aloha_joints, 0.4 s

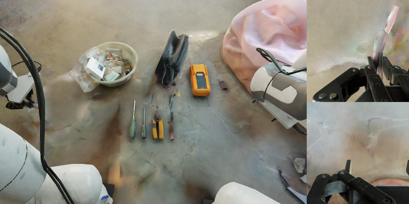R joints -22 -22 8 -157 3 137 29, 378 -356 183, 4 -1 -100, 74 68 3, 87. L joints 16 8 29 -142 -9 150 -28, 329 612 86, 1 1 -100, -98 18 -1, 21. Camera 1 -4 853, 47 8 -88, 14 -99 -1
[0.287, 0.144, 0.511, -2.473, -0.154, 2.624, -0.482, 0.23, -0.391, -0.380, 0.144, -2.734, 0.059, 2.398, 0.508, 0.99]

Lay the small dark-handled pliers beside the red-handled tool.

[0.271, 0.044, 0.531, -2.500, -0.054, 2.551, -0.583, 0.00, -0.413, -0.304, 0.123, -2.656, 0.030, 2.349, 0.469, 0.99]
